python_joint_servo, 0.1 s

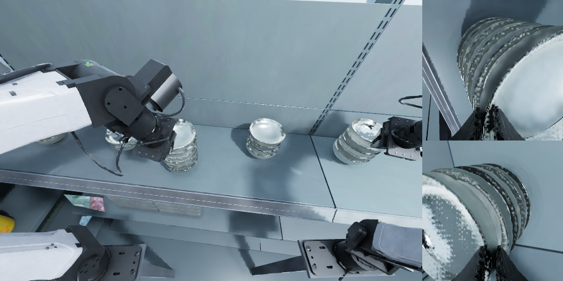R joints -34 72 54 -44 -6 77, 262 -465 143, 44 -18 -88, -83 30 -48, 11. L joints -38 76 65 -60 -6 -108, 239 145 164, 32 -13 -94, 89 -31 35, 11. Camera -35 44 527, 64 -3 -77, -3 -100 2
right.servo_j([-0.590, 1.255, 0.944, -0.765, -0.101, 1.344])
right.gripper.move(0.011)
left.servo_j([-0.669, 1.328, 1.141, -1.039, -0.100, -1.889])
left.gripper.move(0.011)

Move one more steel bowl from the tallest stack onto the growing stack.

right.servo_j([-0.587, 1.243, 0.944, -0.776, -0.114, 1.363])
right.gripper.move(0.000)
left.servo_j([-0.667, 1.308, 1.143, -1.060, -0.108, -1.876])
left.gripper.move(0.000)
